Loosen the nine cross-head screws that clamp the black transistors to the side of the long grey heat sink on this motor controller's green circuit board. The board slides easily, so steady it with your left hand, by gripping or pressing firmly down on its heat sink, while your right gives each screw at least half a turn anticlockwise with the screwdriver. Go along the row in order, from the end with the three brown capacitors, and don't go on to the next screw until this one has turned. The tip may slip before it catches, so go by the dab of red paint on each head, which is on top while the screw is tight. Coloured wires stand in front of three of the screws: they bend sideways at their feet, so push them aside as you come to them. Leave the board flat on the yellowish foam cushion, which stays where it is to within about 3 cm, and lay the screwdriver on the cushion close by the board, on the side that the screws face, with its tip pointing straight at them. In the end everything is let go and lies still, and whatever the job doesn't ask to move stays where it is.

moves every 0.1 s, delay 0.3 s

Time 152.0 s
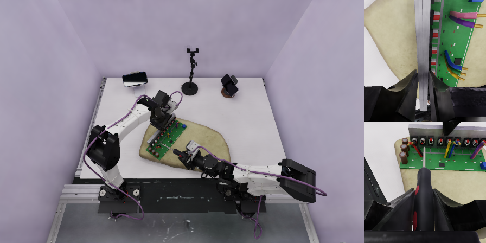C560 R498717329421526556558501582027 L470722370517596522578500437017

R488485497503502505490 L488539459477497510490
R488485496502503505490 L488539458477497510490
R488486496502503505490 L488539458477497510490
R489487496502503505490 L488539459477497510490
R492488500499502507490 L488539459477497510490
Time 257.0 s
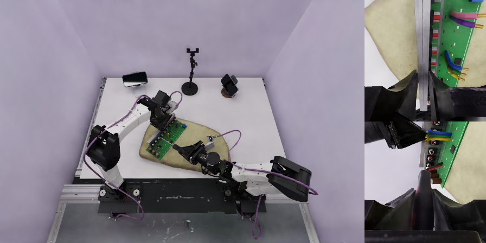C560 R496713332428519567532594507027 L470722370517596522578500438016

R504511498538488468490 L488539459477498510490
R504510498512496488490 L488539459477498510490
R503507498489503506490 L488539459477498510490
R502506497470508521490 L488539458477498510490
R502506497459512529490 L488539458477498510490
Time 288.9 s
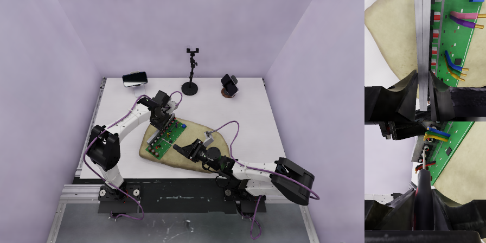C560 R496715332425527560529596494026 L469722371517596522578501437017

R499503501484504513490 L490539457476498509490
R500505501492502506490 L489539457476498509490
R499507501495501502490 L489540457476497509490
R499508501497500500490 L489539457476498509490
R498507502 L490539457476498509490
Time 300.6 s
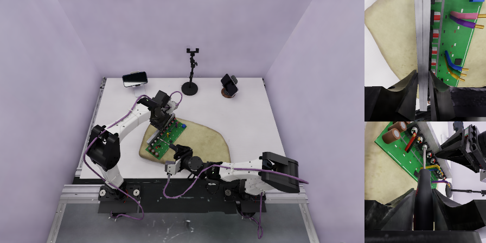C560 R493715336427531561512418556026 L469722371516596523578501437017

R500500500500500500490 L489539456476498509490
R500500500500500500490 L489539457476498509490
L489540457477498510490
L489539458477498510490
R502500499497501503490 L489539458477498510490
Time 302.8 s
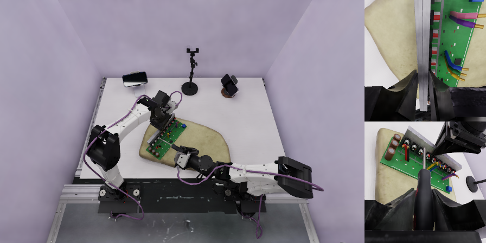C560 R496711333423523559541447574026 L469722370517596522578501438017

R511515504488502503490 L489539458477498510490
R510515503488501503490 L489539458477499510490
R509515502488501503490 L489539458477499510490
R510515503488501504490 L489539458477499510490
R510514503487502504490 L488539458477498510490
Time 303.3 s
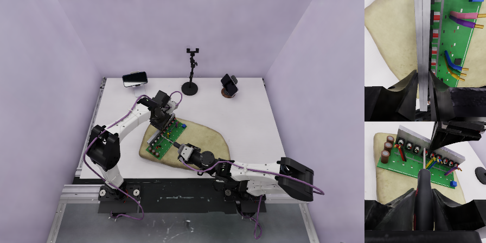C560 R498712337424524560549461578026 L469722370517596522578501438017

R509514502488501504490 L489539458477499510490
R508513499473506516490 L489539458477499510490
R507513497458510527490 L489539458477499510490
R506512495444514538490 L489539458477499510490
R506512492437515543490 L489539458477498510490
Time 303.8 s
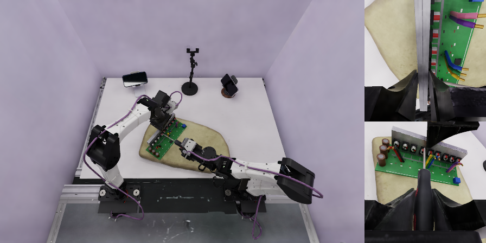C560 R500713340424525560555476580026 L469722370517596522578501438017

R504514489433516546490 L489539458477499510490
R502512488432516549490 L489539458477499510490
R500507488432517551490 L489539458477499510490
R500506490431517551490 L489539458477499510490
R500506491431517551490 L488539458477499510490
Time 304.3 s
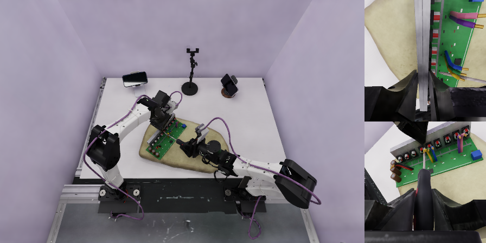C560 R501715340424527560563555555026 L469722370517596522578501438017

R500503493432518552490 L488539457477499510490
R500502496444515543490 L489540458477499510490
R499500499456512534490 L489539458477499510490
R498497501473508523490 L489539458477498510490
R498499500484504514490 L489539458477499510490
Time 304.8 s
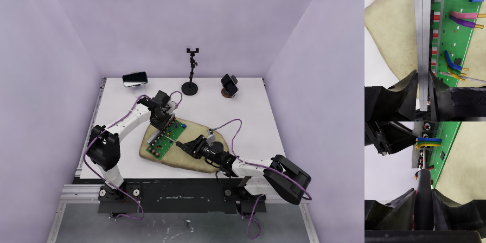C560 R499717337423528557519596480026 L469722370517596522579501438017

R499503500491502507490 L489539458477499510490
R500505501495501503490 L489539458477499510490
R498506501497500501490 L489539458477499510490
R497505501 L489539458477499510490
R496504501 L489539458477499510490
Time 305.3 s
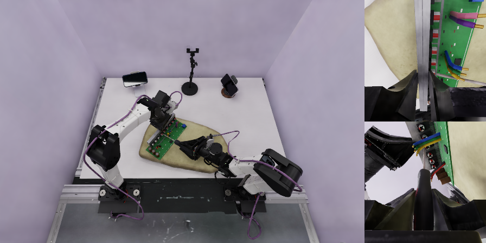C560 R498715339422525558498591458026 L469722370517596522579501438017

R496505502 L489539458477499510490
R496505502 L489539458477499510490
R495506502 L489539458477498510490
R500500500500500500490 L489539458477499510490
R500500500 L489539458477499510490
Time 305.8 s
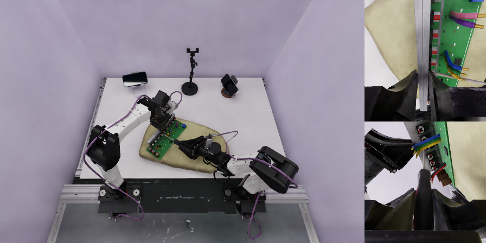C560 R496716340422524558497591458026 L469722370517596522579501438017

R501500500 L489539458477499510490
L489539458477499510490
R504498499499499499490 L489539457477499510490
R506497499498498498490 L488539457477499510490
R500500500500500500490 L489539457477499510490
R500500500 L489539458477499509490
R499504499 L489539458477499510490
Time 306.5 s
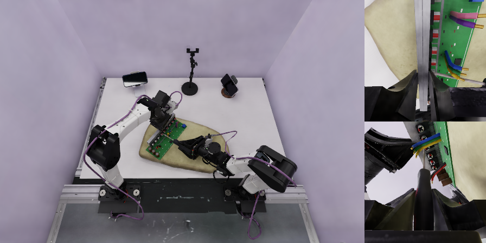C560 R496715340421525557498590457026 L469722370517596522579501438017

R501503500 L489539458477499510490
L489540458477499510490
R503499499499499499490 L489540458477499510490
R506498499498498498490 L489539458477499510490
R506497498498498498490 L489539458477499510490
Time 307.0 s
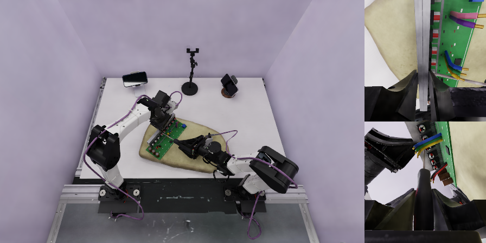C560 R496715340421524557497590458026 L469722370517596522579501438017

R506497497500498497490 L489539458477499509490
R505501495502498495490 L489539458477499510490
R506505493506497491490 L489539458477499510490
R508505492510496488490 L489540458477499510490
R508506491511495488490 L489539458477499510490
R507510491511496488490 L489539458477499510490
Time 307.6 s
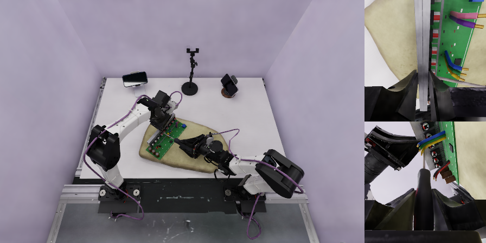C560 R498713340421525556499591458026 L469722370517596522579501438017

R507516491509496488490 L489540458477499510490
R507519490508496488490 L489539458477499510490
R509520489508497489490 L489539458477499509490
R509518490506497490490 L489539459477499509490
R508517491518494482490 L489539458477499510490
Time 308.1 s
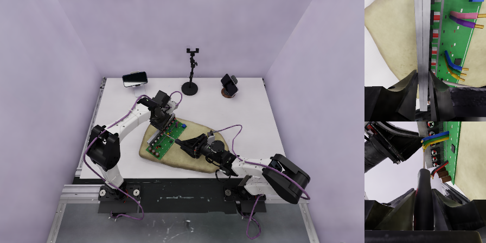C560 R499712339421524556509595471026 L469722370517596522579501438017

R506513493530490474490 L489540458477499510490
R505512493541487466490 L489539458477499510490
R504510495546486462490 L489539458477499510490
R502508496549485460490 L489540458477499510490
R503509498551485458490 L489539458477499510490
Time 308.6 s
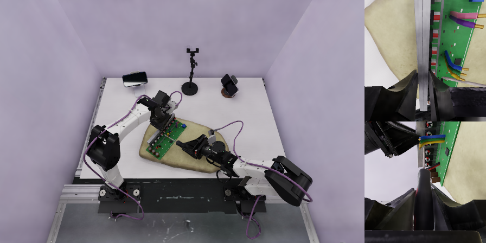C560 R500715337421526556527596495026 L469722370517596522579501438017

R505511500544488463490 L489539458477499509490
R505511501537491468490 L489539458477499510490
R507511502506500491490 L489539458477499510490
R506508502478508512490 L489540458477499510490
R506506502455515529490 L489539458477499510490
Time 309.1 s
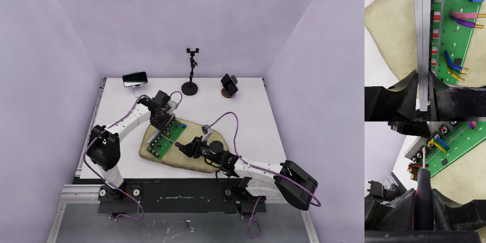C560 R500715336421527555557567548026 L469722370517596522579501438017

R505508499442518539490 L489539458477499510490
R504512495436518544490 L489539458477499510490
R502511492433518547490 L489539458477499510490
R500505496445515540490 L489539458477499510490
R499499500457513533490 L489539458477499510490
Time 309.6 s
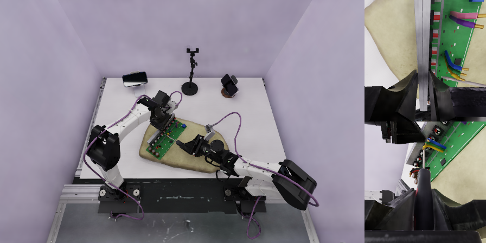C560 R500716337423528557540591509026 L469722370517596522579501438017

R498496501474508522490 L489539458477499510490
R499499501484504514490 L489539458477499510490
R500504500491502507490 L489539458477499510490
R499507500495501503490 L489539458477499510490
R499507499497500501490 L489539458477499510490
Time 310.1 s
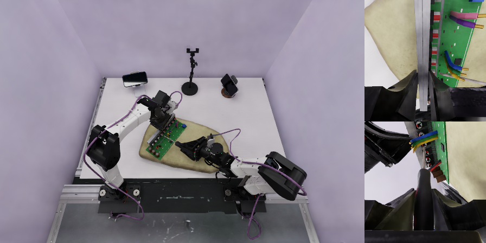C560 R498715338421526556502592460026 L469722370517596522579501438017

R498506500 L489539458477499510490
R497505501 L489539458477499510490
R496504502 L489540458477499510490
R495503503 L489540458477499510490
R495501504 L489539458477499510490
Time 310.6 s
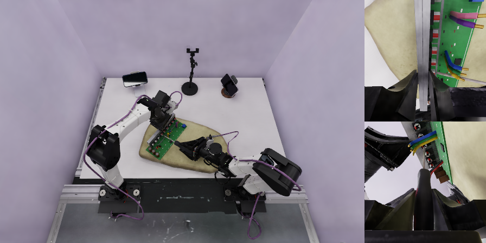C560 R497717338421527556499590456026 L469722370517596522579501438017

R500500500 L489539458477499509490
R500500500 L489539458477499509490
R502500500 L489539458477499509490
R502500500 L489539458477499510490
R503500500 L489540458477499510490
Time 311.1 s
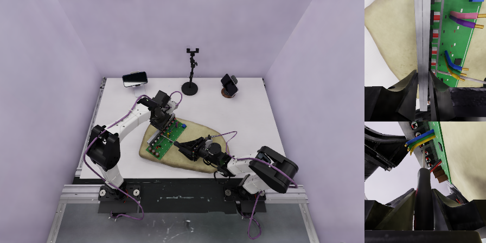C560 R497717338420527554500590456026 L469722370517596522579501438017

R504500499 L489540458477499510490
R505500498 L489539458477499509490
R505500498 L489539458477499509490
R505501498 L489540458477499510490
R504503498 L489540458476499510490
R504504498 L489540458476499510490
R504504498 L489539458477499509490
R504505497 L489539457477499509490
R507504497499499499490 L489539458477499509490
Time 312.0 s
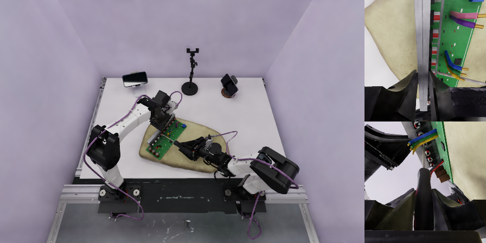C560 R497716338420525555499590456026 L469722370517596522579501438017

R509505497499497499490 L489540458477499510490
R508504497499496500490 L489540458476499510490
R506504496500496498490 L489540458477499510490
R505503494502496496490 L489539458477499509490
R505501492507495493490 L489539458477499509490
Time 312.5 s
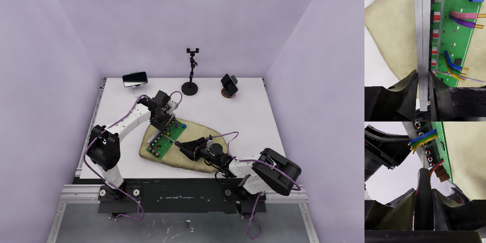C560 R499716338421525555498590456026 L469722370517596522579501438017

R507502491511494490490 L489539458477499509490
R506507492509495490490 L489540458476499510490
R505511494511494486490 L489540458477499510490
R503513496514493483490 L489540458477499510490
R502512498525489475490 L489539458477499509490
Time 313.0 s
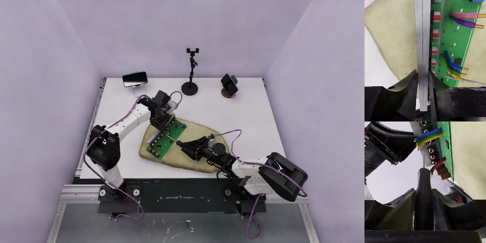C560 R500713337420523555502593464026 L469722370517596522579501438017

R501507500536486469490 L489539458477499509490
R499502502544484465490 L489539458477499510490
R499500502549482462490 L489540458477499510490
R499502502550482460490 L489540458477499510490
R500506501551483458490 L489539458477499509490
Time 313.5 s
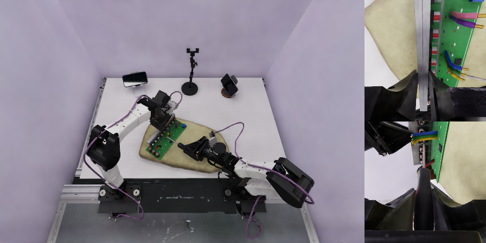C560 R502716336421528554529595493026 L469722370517596522579501438017

R499505501544485463490 L489539458477499509490
R500504503537488469490 L489540458477499510490
R501502506506498492490 L489540458476499510490
R501500506479507514490 L489540458476499510490
R500499505456514531490 L489539458477499510490
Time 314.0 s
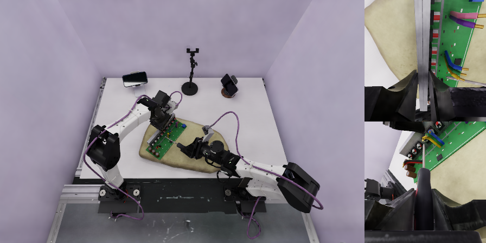C560 R502717336422532555559566547026 L469722370517596522579501438017

R498500502444517541490 L488539457477499510490
R496503497437517546490 L489539457477499510490
R495500494435517550490 L489539458477499509490
R493494498447515544490 L489539458477499509490
R492490502459513537490 L489539458477499510490
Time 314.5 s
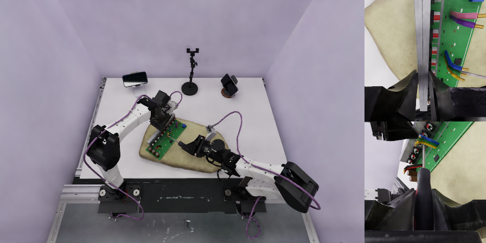C560 R503718337423533555543590507026 L469722370517596522579501438017

R491487505476508525490 L489540458477499510490
R492488505487504517490 L489540458476499510490
R493492504494501510490 L489539458477499509490
R492496503497499505490 L489540458477499510490
R492499503499499503490 L489539458477499510490
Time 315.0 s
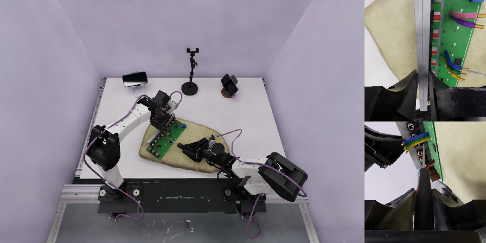C560 R501718337421529554504590457026 L469722370517596522579501438017

R491498503 L489540458477499510490
R490497504501498502490 L489539458477499509490
R489496505501498502490 L489539458477499509490
R488494506501498503490 L489540458477499510490
R488494506502498503490 L489540458477499510490
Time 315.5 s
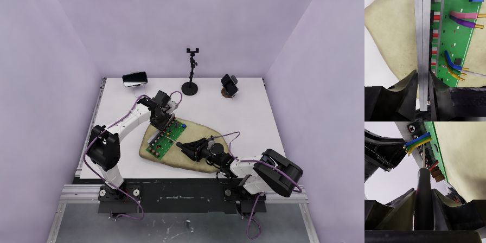C560 R500719338421529554501589454026 L469722370517596522579501438017

R488494506501498503490 L489540458477499510490
R488494506502498502490 L489539458477499510490
R488494506502498502490 L489540458477499510490
R488495506502498502490 L489539458477499510490
R488497505 L489539458477499509490
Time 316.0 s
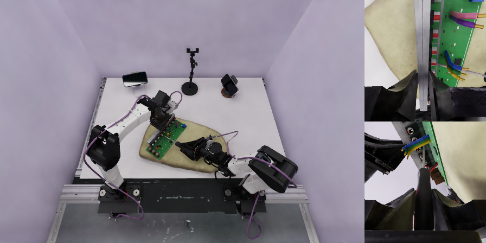C560 R498719339421529554501589454026 L469722370517596522579501438017

R487497506 L489539458477499509490
R489495504502498502490 L489540458477499510490
R491494503502498502490 L489540458476499510490
R492494503502498502490 L489540458476499510490
R500500500500500500490 L489539458477499509490
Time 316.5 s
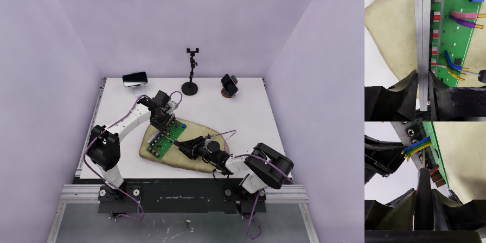C560 R496720341421529554501589454026 L469722370517596522579501438017

L489539457477499509490
L489539458477499509490
L489540458477499510490
R502501500501499501490 L489540458476499510490
R505502499502498503490 L489539458477499510490
R507504499502497504490 L489539458477499509490
R506505498502497503490 L489539458477499509490
R504501497502497502490 L489539458477499509490
R504500494501497500490 L489540458477499510490
R504499493501496499490 L489540458477499510490
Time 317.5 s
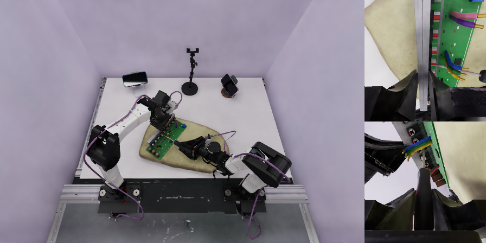C560 R497719341420525554498590456026 L469722370517596522579501438017

R505497492502496498490 L489540458476499510490
R504498493502496498490 L489540458477499510490
R505500493503496496490 L489539458477499509490
R505502493504496494490 L489539458477499509490
R506503492505496492490 L489539458477499510490
